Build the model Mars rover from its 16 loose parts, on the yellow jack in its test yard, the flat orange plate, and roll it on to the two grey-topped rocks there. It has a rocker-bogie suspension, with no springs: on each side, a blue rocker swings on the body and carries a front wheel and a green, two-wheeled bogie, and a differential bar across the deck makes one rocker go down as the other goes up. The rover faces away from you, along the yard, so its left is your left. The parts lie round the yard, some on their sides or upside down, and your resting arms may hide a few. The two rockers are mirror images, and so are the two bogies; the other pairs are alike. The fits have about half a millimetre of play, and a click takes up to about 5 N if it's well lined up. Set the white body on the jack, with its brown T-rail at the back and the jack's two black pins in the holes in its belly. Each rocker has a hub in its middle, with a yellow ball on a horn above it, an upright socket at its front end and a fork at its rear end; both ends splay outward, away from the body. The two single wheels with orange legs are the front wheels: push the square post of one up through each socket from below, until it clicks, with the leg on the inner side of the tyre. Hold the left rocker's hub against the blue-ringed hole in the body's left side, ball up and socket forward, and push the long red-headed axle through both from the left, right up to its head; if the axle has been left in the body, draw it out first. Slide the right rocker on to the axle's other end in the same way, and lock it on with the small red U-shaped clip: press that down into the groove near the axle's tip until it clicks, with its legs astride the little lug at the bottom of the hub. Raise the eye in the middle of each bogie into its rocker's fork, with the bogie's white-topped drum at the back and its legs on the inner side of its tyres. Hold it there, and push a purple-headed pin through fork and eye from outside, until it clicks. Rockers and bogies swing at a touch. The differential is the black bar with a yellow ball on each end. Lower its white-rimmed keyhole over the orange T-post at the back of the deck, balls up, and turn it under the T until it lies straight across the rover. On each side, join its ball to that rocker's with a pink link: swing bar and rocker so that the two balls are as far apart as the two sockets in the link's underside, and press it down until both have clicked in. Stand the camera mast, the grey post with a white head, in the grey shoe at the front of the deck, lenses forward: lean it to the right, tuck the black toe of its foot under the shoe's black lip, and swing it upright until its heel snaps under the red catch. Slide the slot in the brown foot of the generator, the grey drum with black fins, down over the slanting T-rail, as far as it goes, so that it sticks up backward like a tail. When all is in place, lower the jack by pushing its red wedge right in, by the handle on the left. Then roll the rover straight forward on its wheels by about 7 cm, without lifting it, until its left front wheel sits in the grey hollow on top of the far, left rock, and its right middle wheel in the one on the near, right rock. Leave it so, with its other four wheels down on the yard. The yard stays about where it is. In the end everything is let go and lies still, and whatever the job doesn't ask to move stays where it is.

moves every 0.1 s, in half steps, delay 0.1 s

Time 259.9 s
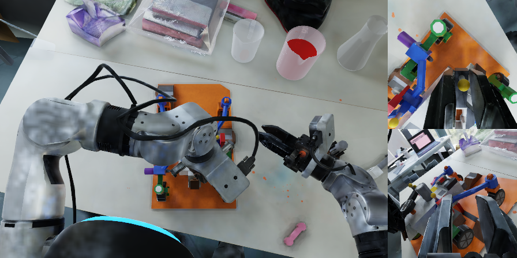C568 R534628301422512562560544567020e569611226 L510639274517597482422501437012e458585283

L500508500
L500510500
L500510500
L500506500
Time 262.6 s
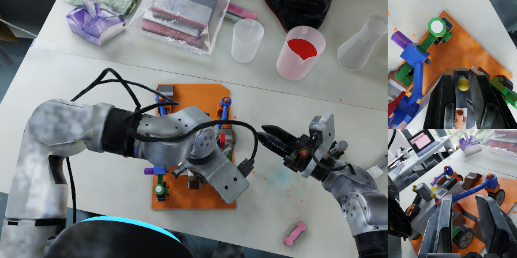C568 R534628301422512562560544567020e569611226 L510643274516597481423500437012e459587283

L507504503500480500490
L509502505498478500490
L509502507498474498490
L509502507498472498490
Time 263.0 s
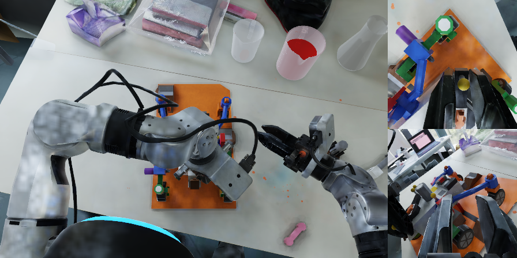C568 R534628301422512562560544567020e569611226 L511643275517597483429500429012e460587283

L509504509500468498490
L509504509500466500490
L510504513500460500490
L510504513498456498490
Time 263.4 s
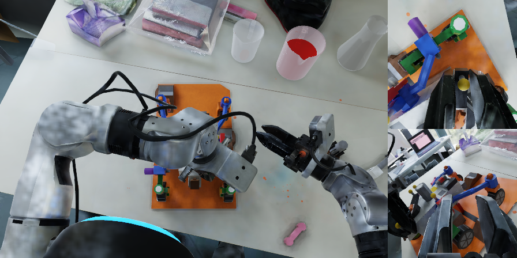C568 R534628301422512562560544567020e569611226 L513643277520597487444500417012e461588283

L511502517498450498490
L511502519500446498490
L508502523500436500490
L508502525500430498490e520518497
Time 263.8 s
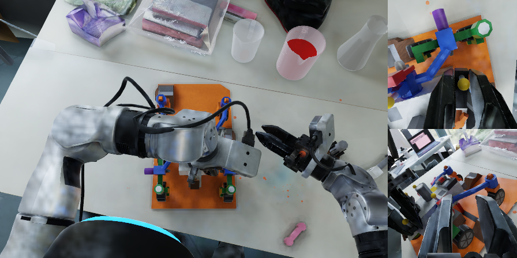C568 R534628301422512562560544567020e569611226 L515643281523597493472500404012e464592283

L505502519500450498490
L503502508498474498490
L502500502500492500490
Le498490500
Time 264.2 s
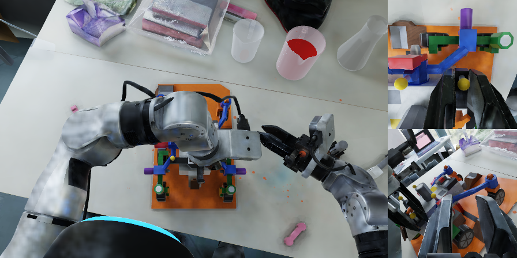C568 R534628301422512562560544567020e569611226 L516643284524597499498500400012e466594283

Le498490500
hold
hold
hold
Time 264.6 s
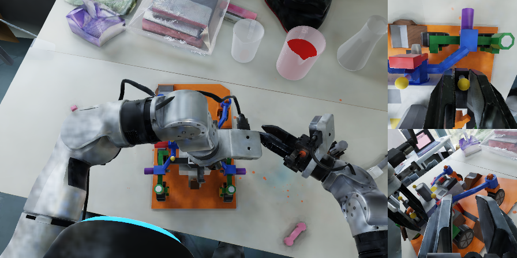C568 R534628301422512562560544567020e569611226 L516643285524597500499500400012e466593283

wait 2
L504502499500500498514
L502502500500500498514
L502500500500500498511
hold
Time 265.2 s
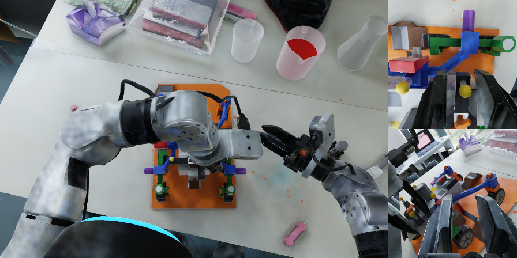C568 R534628301422512562560544567020e569611226 L517643285525597500499500400023e466593283

hold
hold
hold
hold
